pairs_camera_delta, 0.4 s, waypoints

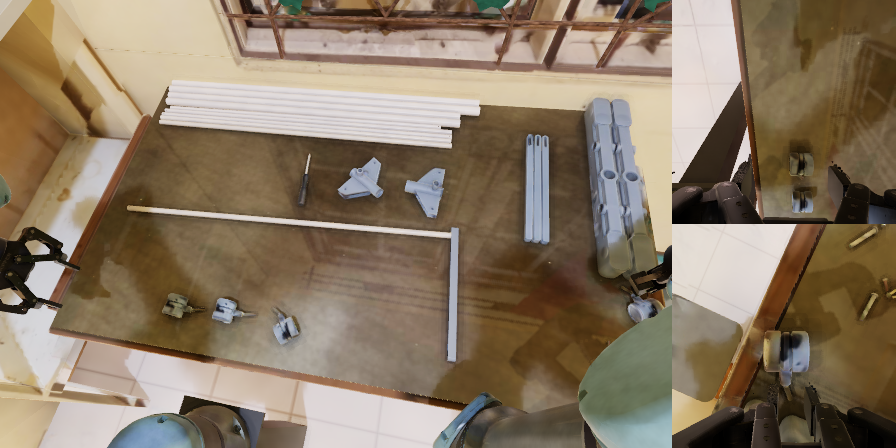R 559 114 726, 10 44 89, -97 25 -2, 24. L -482 110 715, 50 46 73, 21 -89 41, 65. Camera 811, -9 -44 -89

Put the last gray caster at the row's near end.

R: position x=+5 y=+19 z=+36 rotation rx=+0.1 ry=+0.5 rz=+0.9 grip=+1 | L: position x=+0 y=+0 z=+0 grip=+1
